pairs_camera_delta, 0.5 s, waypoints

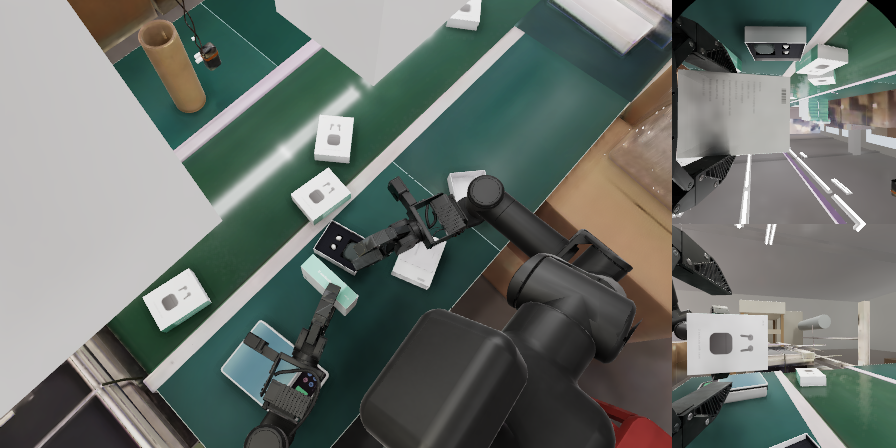R 24 85 925, -90 41 -15, 0 34 94, 108. L 2 131 912, 40 -86 32, 0 -35 -94, 98. Camera 1075, 0 -34 -94

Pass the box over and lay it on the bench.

R: position x=-65 y=+37 z=-10 rotation rx=-0.1 ry=-0.2 rz=-0.5 | L: position x=-1 y=-1 z=-2 rotation rx=+0.2 ry=+0.1 rz=-0.1 grip=-3
